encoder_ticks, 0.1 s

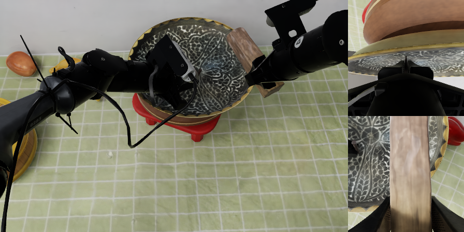R joints 15 85 -78 6 57 -10, 359 -176 245, 43 24 -87, 46 -89 -2, 37. L joints -27 108 -78 -70 33 88, 394 -47 179, 33 -76 -56, 91 40 -1, 5. Camera -11 -2 709, 52 -1 -86, -3 -100 -1
2214,3013,1162,2120,2700,1939,37,1744,3277,1164,1255,2428,3047,5

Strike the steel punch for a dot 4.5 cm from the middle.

2081,3020,1260,2165,2607,1980,0,1733,3233,1177,1301,2429,2987,0
